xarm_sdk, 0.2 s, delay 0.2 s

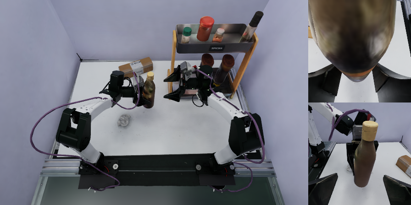R 326 -40 269, 2 100 0, 100 -2 -2, 94. L 334 46 174, 14 -96 -24, -98 -16 9, 59. Camera -161 19 949, 51 0 -86, 0 -100 0
right.set_servo_cartesian([326.0, -39.6, 269.4, -102.1, -88.7, 11.2])
right.set_gripper_position(842)
left.set_servo_cartesian([334.0, 46.3, 173.8, 159.4, -75.2, -60.7])
left.set_gripper_position(525)

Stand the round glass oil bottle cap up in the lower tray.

right.set_servo_cartesian([326.2, -39.7, 269.5, -102.7, -88.7, 11.7])
right.set_gripper_position(850)
left.set_servo_cartesian([325.4, 35.7, 202.1, 171.8, -80.3, -78.0])
left.set_gripper_position(161)
